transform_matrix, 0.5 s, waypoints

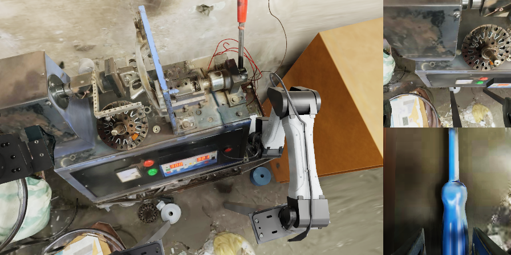R 323 -285 12, 50 2 -87, 1 -100 -2, 42. L 278 281 616, 47 1 -88, 1 -100 -1, 98. Camera 122 17 1015, 28 -7 -96, -26 -97 0
right matrix: 0.869 0.006 0.495 0.323 -0.003 -1.000 0.017 -0.285 0.495 -0.016 -0.869 0.012; gripper: 0.042
left matrix: 0.885 0.011 0.466 0.278 0.007 -1.000 0.012 0.281 0.466 -0.008 -0.885 0.616; gripper: 0.098

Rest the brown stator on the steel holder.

right matrix: 0.831 0.134 0.540 0.283 0.000 -0.971 0.240 -0.296 0.557 -0.199 -0.807 0.139
left matrix: 0.885 0.012 0.466 0.278 0.007 -1.000 0.012 0.281 0.466 -0.007 -0.885 0.616
